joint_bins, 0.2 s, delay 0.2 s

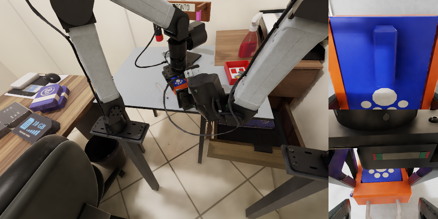R joints 80 115 39 54 42 14, 185 96 72, 78 56 -28, 59 -81 2, 68. L joints -42 95 58 -50 -6 -78, 229 130 55, 12 4 -99, 59 -80 4, 70. Camera -241 4 438, 62 29 -73, 28 -95 -14

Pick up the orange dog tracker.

126 133 131 130 127 128 177 128 128 128 128 128 128 152
